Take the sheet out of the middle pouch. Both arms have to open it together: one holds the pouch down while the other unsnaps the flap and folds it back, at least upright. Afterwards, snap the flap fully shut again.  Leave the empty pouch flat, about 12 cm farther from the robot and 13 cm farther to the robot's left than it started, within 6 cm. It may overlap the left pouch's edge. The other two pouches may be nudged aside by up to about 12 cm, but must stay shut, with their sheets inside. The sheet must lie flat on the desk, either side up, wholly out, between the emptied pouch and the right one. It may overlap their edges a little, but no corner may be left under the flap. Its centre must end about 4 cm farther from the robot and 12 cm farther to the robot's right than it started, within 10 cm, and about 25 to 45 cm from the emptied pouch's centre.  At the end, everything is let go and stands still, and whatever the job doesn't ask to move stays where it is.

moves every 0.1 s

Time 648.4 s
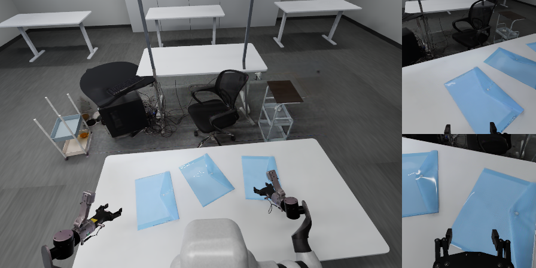C546 R580760398473559576594498534071e604742272 L392729354525558577596498471071e405733243

R499501501 L504502502
R497502502 L507504504
R493504504499499500500 L516508508
R491505506499498500500 L522511512499499500500e500500499
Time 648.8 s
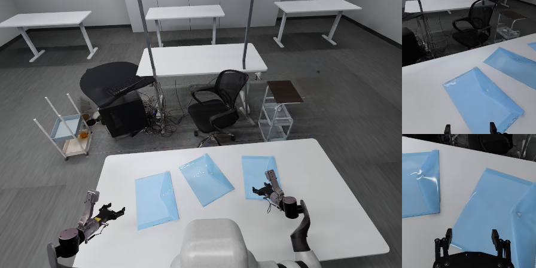C546 R578761399473559576594499535071e603742273 L396731356524558578596498472071e406735244

R488506508499497499500 L532515517e501502503
R486507509499497499500 L537520518497500501500
R483509511498497499500 L546522522498500500500
R482510512498496499500e503498516 L549522525499500501500
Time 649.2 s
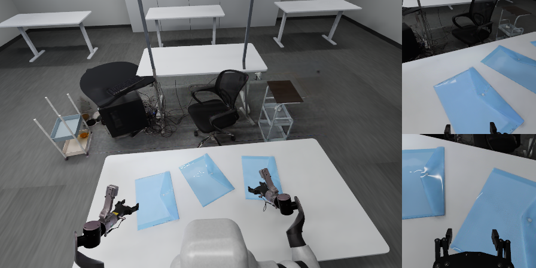C546 R572764402470561573592498539071e603743278 L410740365521561576597499474071e408738248

R479510513498496500500e503498518 L556524528498500500500
R479511513498496499500 L559525530498500500500
R477512514498495499500 L563526531498500500500
R476512515498495499500 L562529531497500501500e502505533
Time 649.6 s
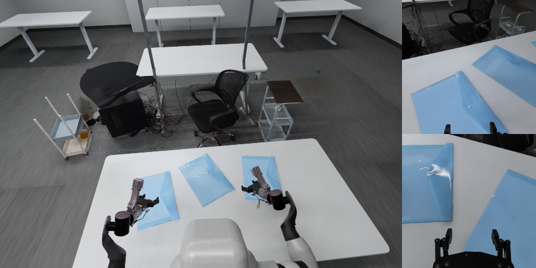C546 R563769407467564569589498545071e603742286 L431750378518563576597499477071e413744259

R475512516498495499500 L564532533497499501500
R473512516498495500500 L568531533497500500500
R474512516498495500500 L567529533497500500500e540517541
R474512515498495499500 L565529533
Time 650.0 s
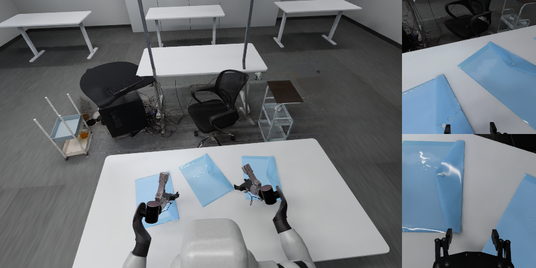C546 R553775413463567565586499551071e599742295 L455763393515566573598500479071e424749275

R475511515498495499500 L563528532498500500500
R475511514498495500500 L560528530497499500500
R478510513498495500500 L557525528
R479510512498496499500 L553524527498499500500
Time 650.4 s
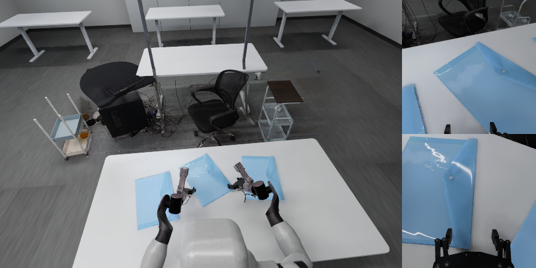C546 R544780417459569560582499557071e595742303 L477774406514568572598500481071e440751288

R482508512499497499500 L546522524
R482507511499496500500 L544519522498500500500e522490528
R485506509499497500500 L534516517e513490526
R488505507499498499500 L527512515499500501500
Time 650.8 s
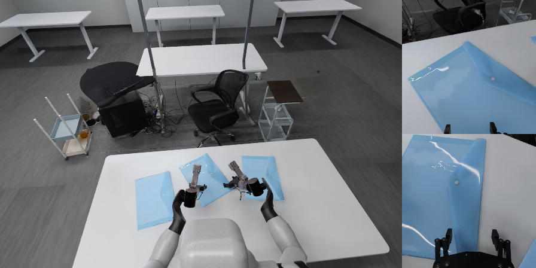C546 R537783421458570557580500560071e592741308 L492782414513570570598500482071e449748298

R491504505 L519509510
R494502503 L513506507499499501500
R497501502e502497504 L506503504e498495509
Re503497503 L504500501e494497506
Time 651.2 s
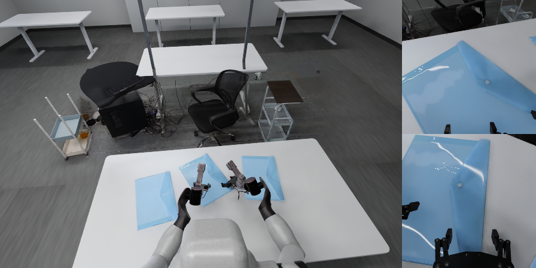C546 R535784422457571556580500561071e591740310 L496784417512571570599500483071e451747302

L498499501
hold
hold
hold
